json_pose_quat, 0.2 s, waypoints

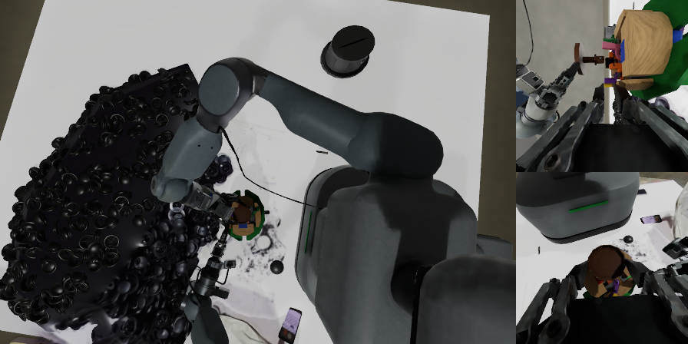R 299 -32 274, -67 21 -71, 31 95 -1, 67. L 346 29 215, -19 -98 -8, 1 8 -100, 17. Camera 246 -89 1187, 2 -12 -99, -99 -16 0
{"right": {"position": [0.299, -0.032, 0.274], "rotation": [0.375, -0.145, -0.914, -0.056], "gripper": 0.067}, "left": {"position": [0.346, 0.029, 0.215], "rotation": [0.064, -0.068, -0.733, 0.674], "gripper": 0.017}}

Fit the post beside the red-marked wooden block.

{"right": {"position": [0.302, -0.033, 0.273], "rotation": [0.373, -0.147, -0.914, -0.057], "gripper": 0.026}, "left": {"rotation": [0.063, -0.068, -0.732, 0.675], "gripper": 0.016}}
